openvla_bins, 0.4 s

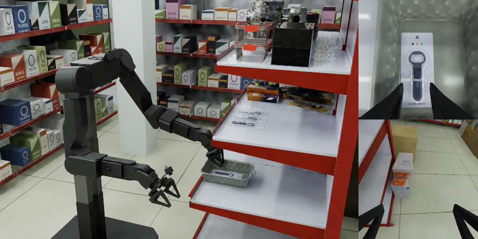R -26 331 1542, 75 63 -18, -36 18 -92, 99. L 222 232 1974, 50 85 13, -32 32 -89, 39. Base. Camera 625, 0 -94 -34

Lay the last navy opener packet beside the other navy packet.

128 128 128 128 128 128 253 135 137 126 127 131 125 102 128 128 128
